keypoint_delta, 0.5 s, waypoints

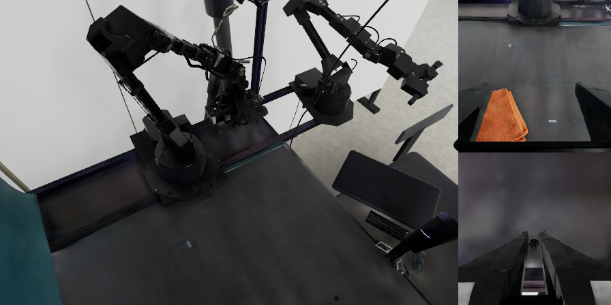R 6 659 604, -2 100 -1, -86 -2 -51, 7. L 198 437 -97, -49 20 85, 86 -2 51, 66. Camera 712, 0 80 60, 100 0 0

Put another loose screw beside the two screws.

R597488319497499499509500507 L500500500500500500500499500
